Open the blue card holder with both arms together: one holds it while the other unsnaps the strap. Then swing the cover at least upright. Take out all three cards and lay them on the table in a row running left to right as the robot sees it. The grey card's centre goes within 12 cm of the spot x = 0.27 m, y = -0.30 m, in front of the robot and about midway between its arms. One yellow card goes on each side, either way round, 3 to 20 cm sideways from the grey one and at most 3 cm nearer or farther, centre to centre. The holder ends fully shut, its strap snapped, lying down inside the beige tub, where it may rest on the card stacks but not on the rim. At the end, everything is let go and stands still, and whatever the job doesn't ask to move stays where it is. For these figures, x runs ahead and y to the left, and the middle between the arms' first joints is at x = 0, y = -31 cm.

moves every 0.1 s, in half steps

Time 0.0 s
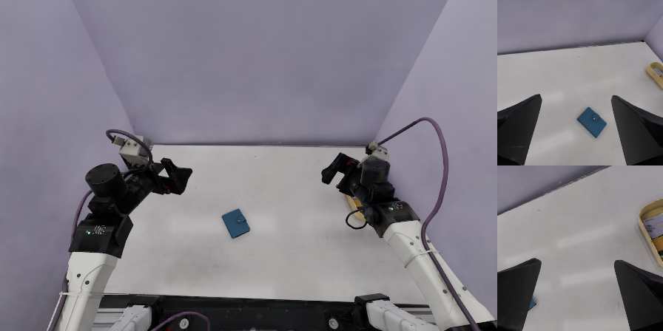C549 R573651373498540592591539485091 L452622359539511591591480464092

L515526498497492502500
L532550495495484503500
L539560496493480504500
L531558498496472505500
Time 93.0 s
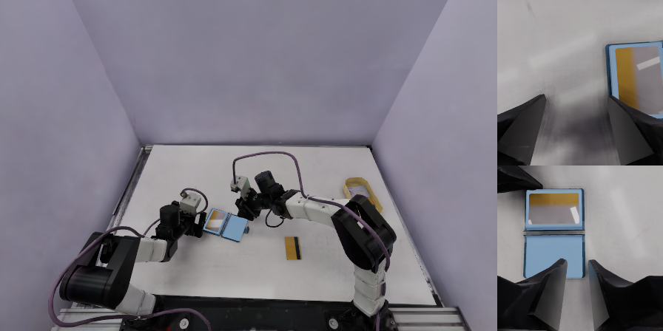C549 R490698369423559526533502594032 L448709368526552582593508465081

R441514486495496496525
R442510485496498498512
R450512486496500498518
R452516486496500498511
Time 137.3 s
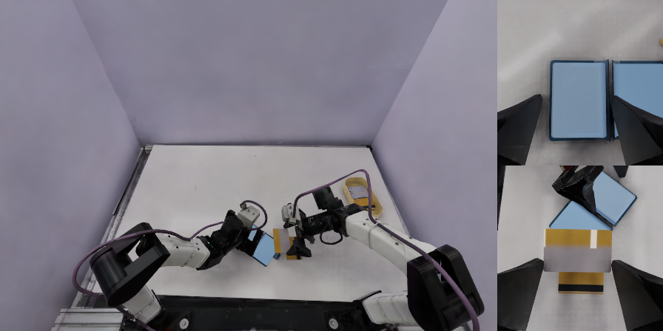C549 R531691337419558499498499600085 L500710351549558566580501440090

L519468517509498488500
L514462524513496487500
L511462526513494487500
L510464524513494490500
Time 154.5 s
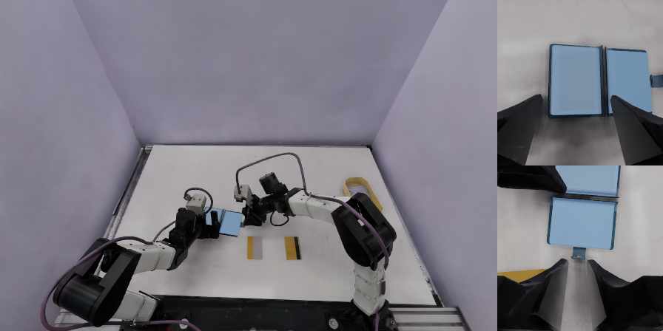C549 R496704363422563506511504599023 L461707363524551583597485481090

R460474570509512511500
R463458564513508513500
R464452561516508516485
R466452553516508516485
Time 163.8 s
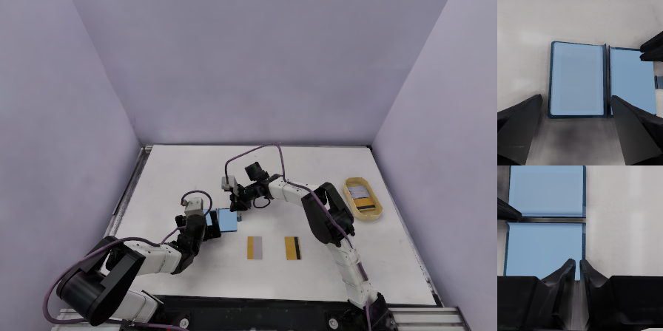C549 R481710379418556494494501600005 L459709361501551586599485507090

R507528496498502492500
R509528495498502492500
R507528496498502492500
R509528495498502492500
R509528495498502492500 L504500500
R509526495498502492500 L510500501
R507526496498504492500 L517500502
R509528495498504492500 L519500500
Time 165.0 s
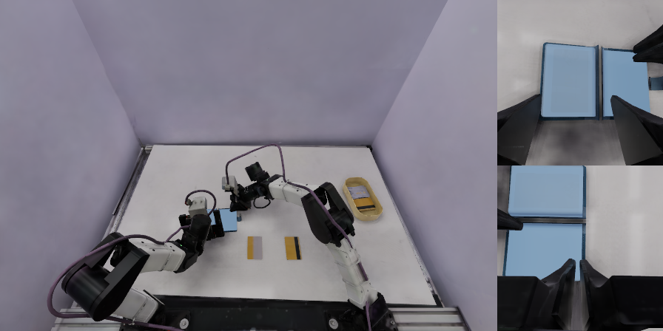C549 R481710379417556494493501600005 L461709362500551586599487508090

R509526495497504490500 L520500498
R509526495497504490500 L521498499
R509526495497504490500 L520498498
R509526495497504490500 L520498498500504496500
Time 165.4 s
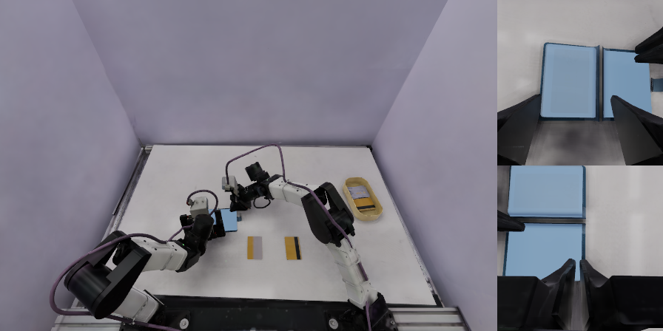C549 R481710379417556494493501600005 L462709362498551586599489509091

R509526495497504490500 L520498498500506493500
R509526495497504490500 L520498498500506493500
R509526495497504490500 L518496499500506493500
R509526495497504490500 L518498499500506493500
R509526495497504490500 L518498499500506493500
R509526495497504490500 L518498499500506493500
R509526495497504490500 L518498499501506495500
R509526495497504490500 L516498500500506496500
R509526495497504490500 L516496500501504495500
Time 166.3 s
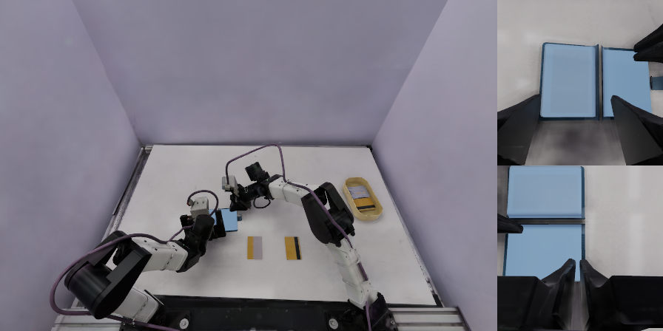C549 R481710379417555494493500600005 L462709361498551586599488509091

R509526492494504490500 L514496501501504495500
R509526492494504490500 L513496502501504495500
R509526492494504490500 L511496503501504495500
R509526492494504490500 L511496503501504495500
R509526492494504490500 L511496503500504496500
R509526492494504490500 L510496501
R509526492494504490500 L511496503
R509526492494504490500 L510496501
R509526492494504490500 L510496501
R509526492494504490500 L510496501
R509526492494502490500 L510496501
R509526492494504490500 L510496501
R505520497496502493500 L510494501
R504512502499500498500 L510492501
R504512502 L510488501
R504514502 L510484501
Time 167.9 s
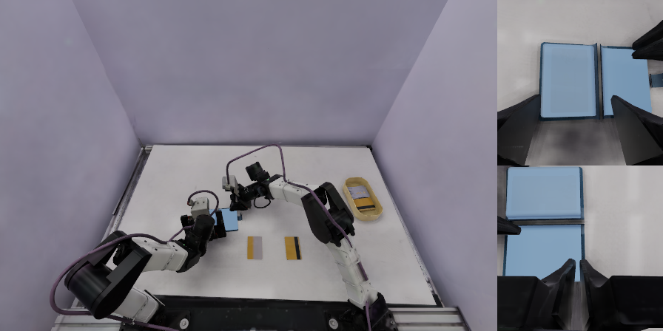C549 R481710380416555494493500600005 L463709361499551586599488508091

R503514501 L508478502
R503514498499502494500 L505472504
R502514496498502492500 L501466506
R504514495498502492500 L498462508
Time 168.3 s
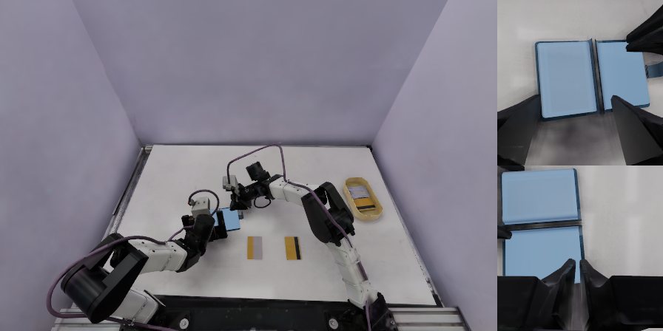C549 R481710380416554494492499600005 L464709360503554584599485506091

R502514496496502493500 L494456510508496502500
R504514495496502493500 L494456513508494502500
R502514496496502493500 L492460514508494502500
R504514495496502493500 L491464517509494504500
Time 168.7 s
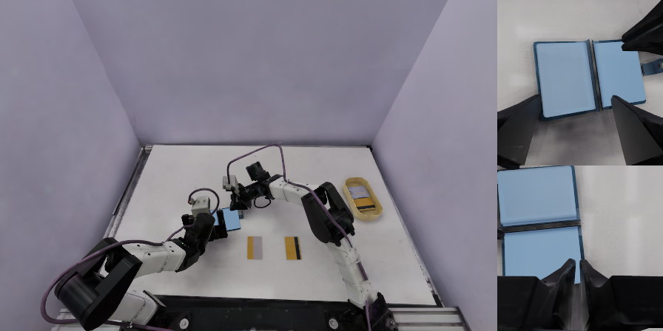C549 R481710380416554494492499600005 L465707359504555584599485505091

R504514495496502493500 L491468517509494504500
R504514495496502493500 L490468518511494503500
R504514495496502493500 L490468518511494503500
R502514496496502493500 L490468518511494503500
R504514495496502493500 L491470517511494503500
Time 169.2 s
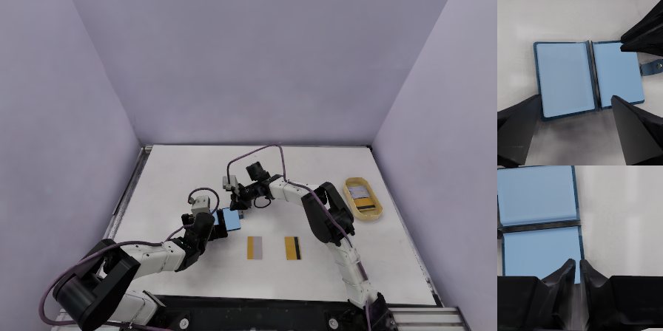C549 R481710380416554494492499600005 L465706359504555584599485505091

R504514495496502493500 L490474515509494504500
R504514495496502493500 L490480515509494504500
R504514495496502493500 L491486512506496503500
R503514494496502493500 L491496505
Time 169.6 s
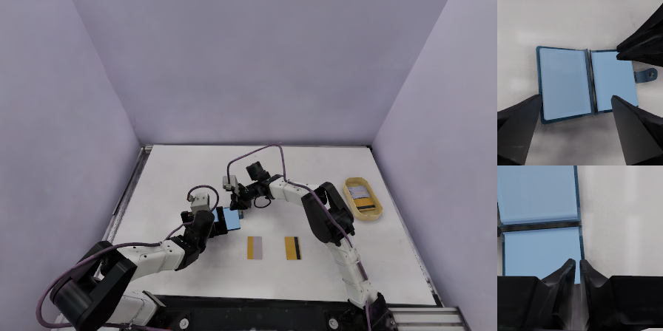C549 R481710380416554495492498600005 L465703361502551586599485506091

R503514494496502493500 L492502502
R503514494496502493500 L493504500
R503514494496502493500 L483516491494496506500
R503514494496502493500 L474534480488496512500
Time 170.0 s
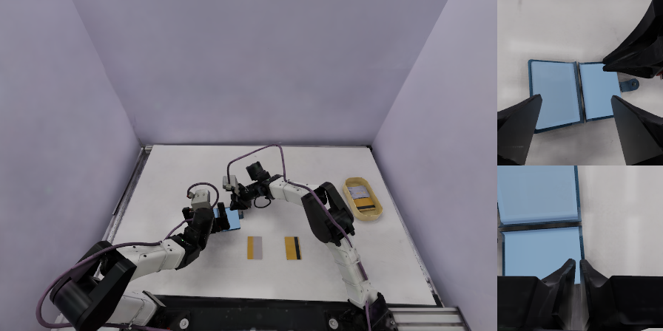C549 R481710380416554495492498600005 L468698364506546589598480504091

R502512492496502493500 L473538479487496513500
R500500500500500500500 L500500500500500500500
L500500500
hold
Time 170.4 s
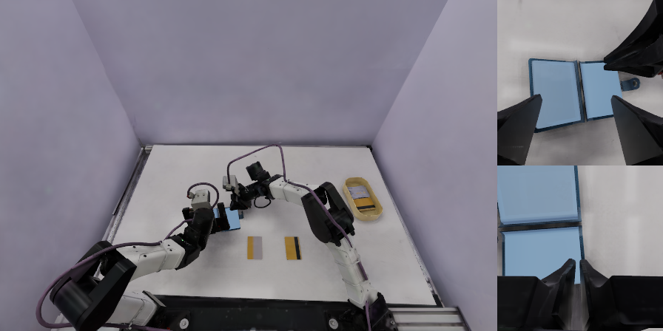C549 R481710380416554495492498600005 L468699364506546588598480504091

hold
L496492498494496506500
L493486492488494512500
L488488488488490512500
L486492485492488510500
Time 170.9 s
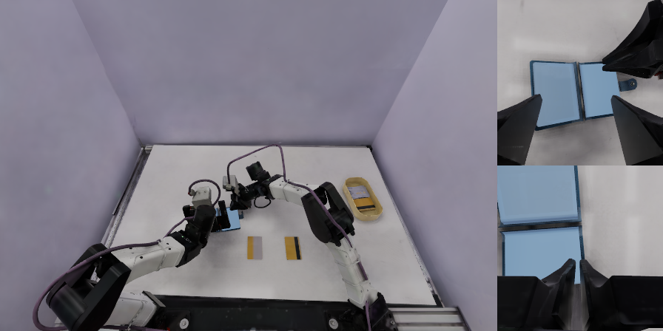C549 R481710380416554495492498600005 L468696364504548588598483505091

L480508477492488510500
L479516480493488509500
L482516485494488506500
L485518486495488503500
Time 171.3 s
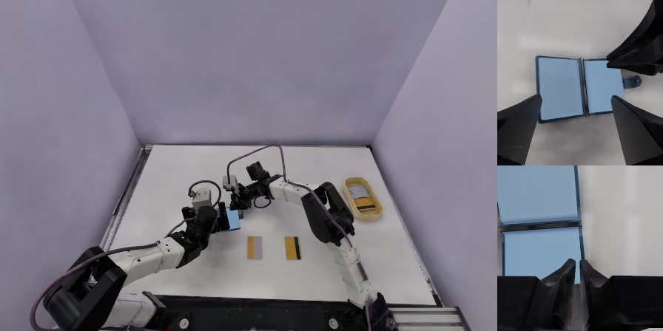C549 R481710380416554495492498600005 L467696362500549587599485508091

L486520488495488503500
L487522489495490503500
L487520489495492503500
L487522489495494503500
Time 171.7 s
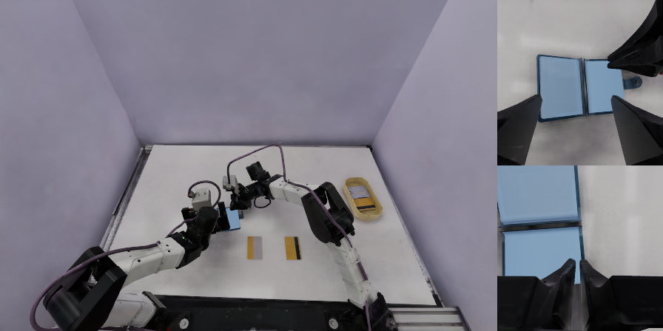C549 R481710380416554495492498600005 L467696362499549587598485509091

L487522489496494505500
L487522489496494505500
L487522489496494505500
L490520492495496503500
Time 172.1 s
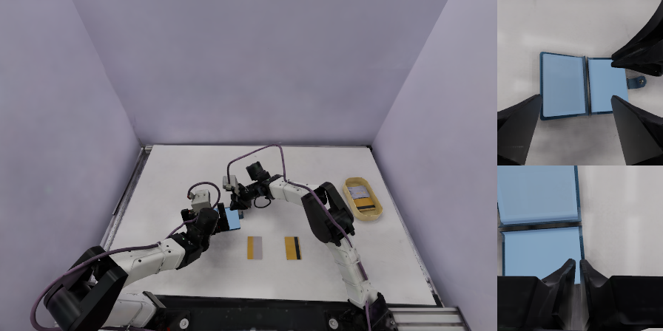C549 R481710380416554495492498600005 L466698361497549587598486512091

L494512494
L498506497
L498504497
hold
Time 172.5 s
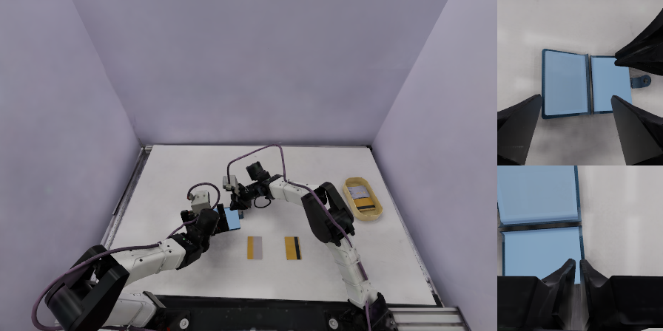C549 R481710380416554495492498600005 L465699361496550586598486513091

hold
hold
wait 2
L502502499
L504506500
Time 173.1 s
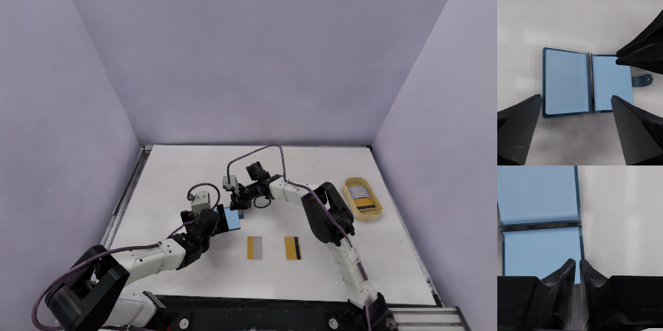C549 R481710380416554495492498600005 L465699360496551586598487513091

L504510500
L503514501
L502516503
L502512508
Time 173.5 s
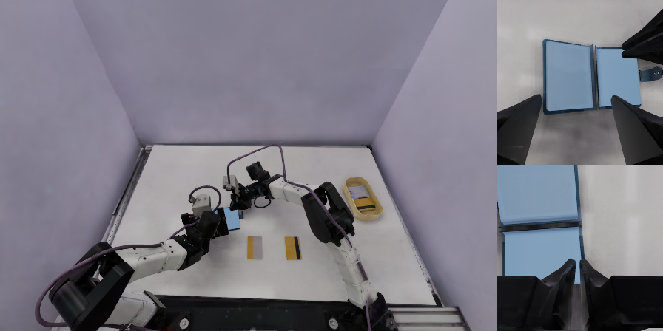C549 R481710380416554495492498600005 L464702359495553585599489513091

L503510510507500496500
L504506511509500495500
L503500512509500495500
L504498514509500495500
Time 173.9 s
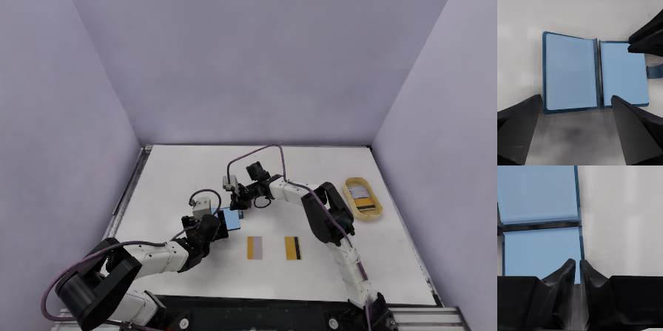C549 R481710380416554495492498600005 L464706358495553584599489513091

L504498514508500493500
L504498514506500494500
L504500511507500496500
L504500511507500496500
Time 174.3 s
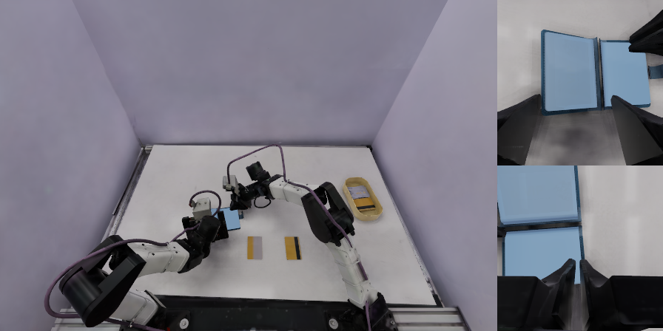C549 R481710380416554495492498600005 L464708359495553585599489513091

L504498511507500496500
L504494511507500496500
L505488513507500496500
L504488511507500496500
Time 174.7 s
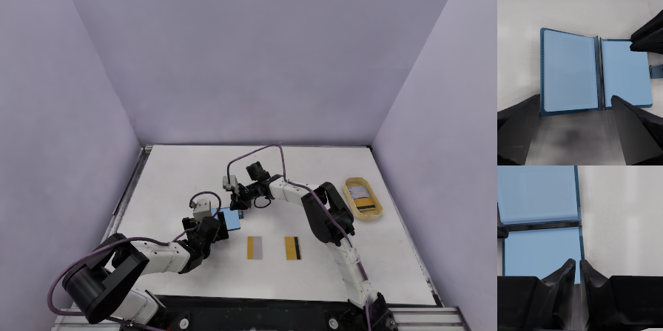C549 R481710380416554495492498600005 L464709359495553585599489513091

L503488512505500497500
L504488511505500497500
L503490510
L502492508
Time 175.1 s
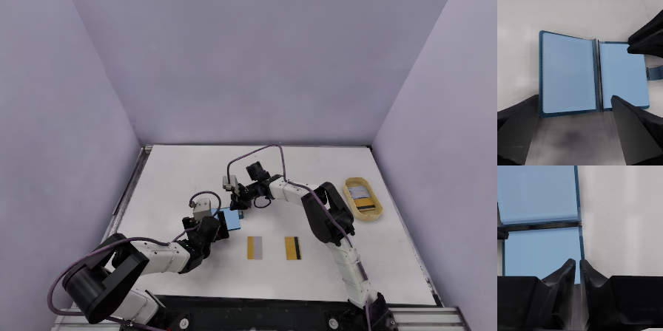C549 R481710380416554495492498600005 L465708359496551586598487512091

L501494506
L500496504
hold
hold
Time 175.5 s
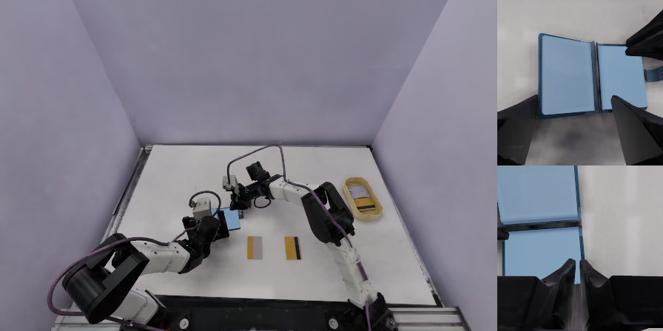C549 R481710380416554495492498600005 L465707360496551586598487512091

hold
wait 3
L498490501
L494482501
L494468501
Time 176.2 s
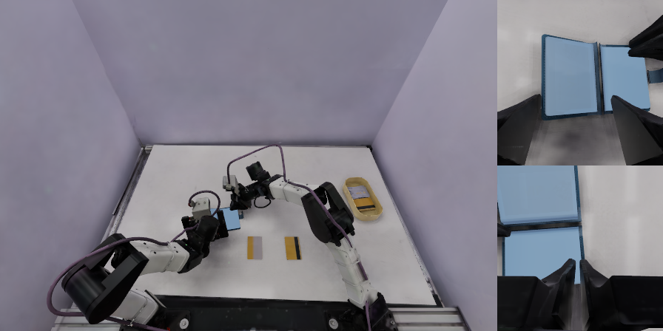C549 R481710380416554495492498600005 L463707360495551586598488513091

L498454501
L505450501
L510452501
L511472498
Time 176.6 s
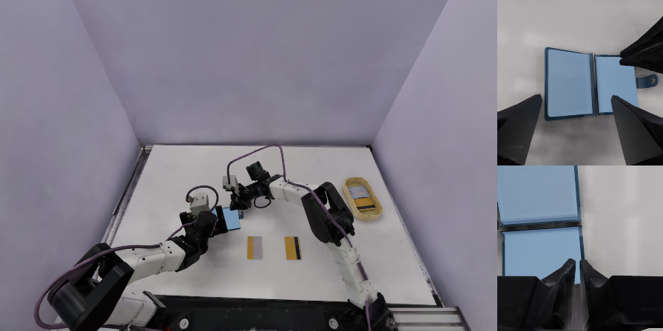C549 R481710380416554495492498600005 L464700361496549587598486513091

L513486495
L513494495
L511496496
L511498498
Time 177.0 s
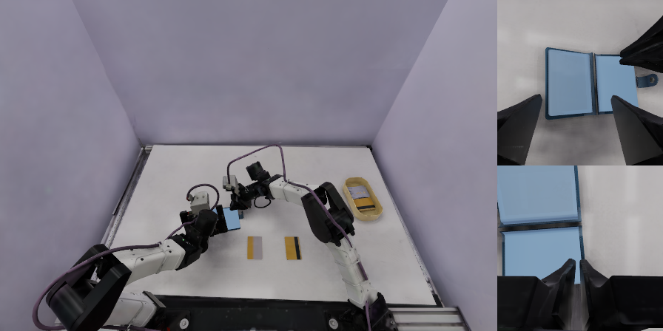C549 R481710380416554495492498600005 L464700361495551586598488513091

L511498498
L509498499
L509496499
L510494501
L510494501
L510494501
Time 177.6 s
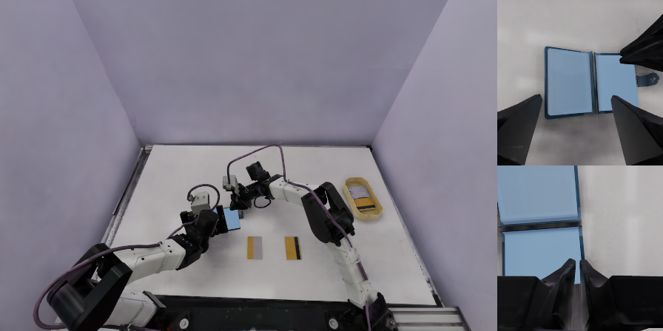C549 R481710380416554495492498600005 L464700361496551586599488512091

L509494499
L504496500
hold
hold
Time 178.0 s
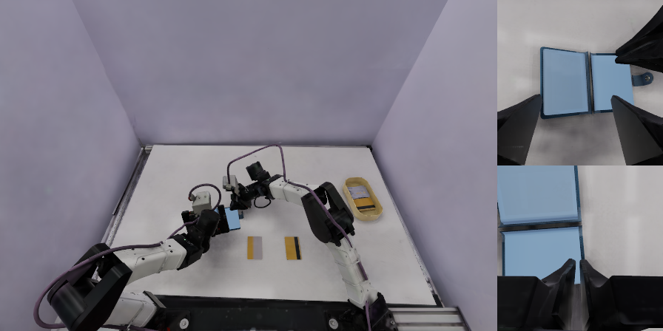C549 R481710380416554495492498600005 L465700361496551586598487512091

hold
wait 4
L502500499
L503502498
L503506498
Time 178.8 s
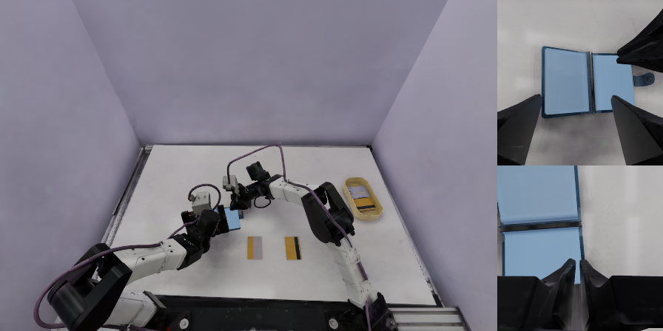C549 R481710380416554495492498600005 L465700360495551586598487513091

L503512501
L503516501
L501518502
L501514502
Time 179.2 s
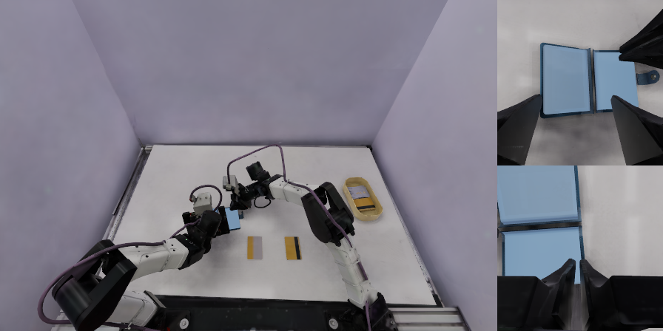C549 R481710380416554495492498600005 L465702361495552585599489513091

L501514502
L499514498
L497514495
L496512493
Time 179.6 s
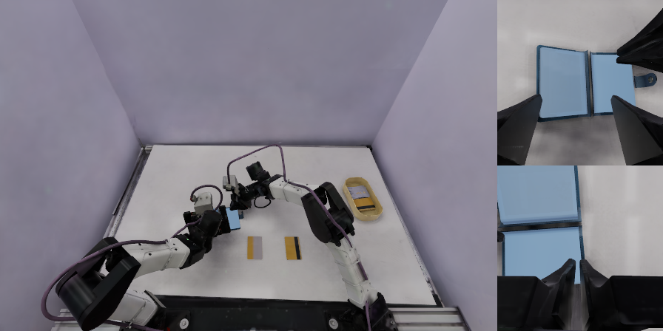C549 R481710380416554495492498600005 L466702362496551586598487513091

L495512491
L495514491
L494514490
L495514491
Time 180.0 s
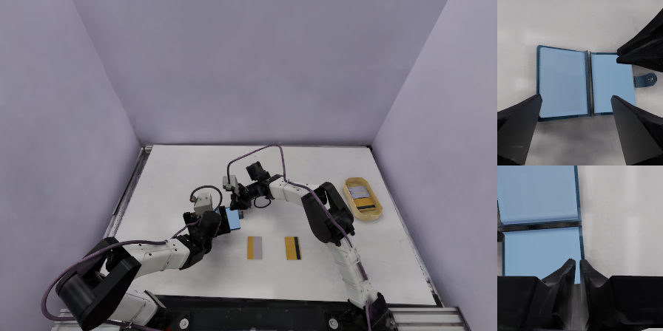C549 R481710380416554495492498600005 L466703361496550586598487513091

L496510493
L499504498
hold
hold
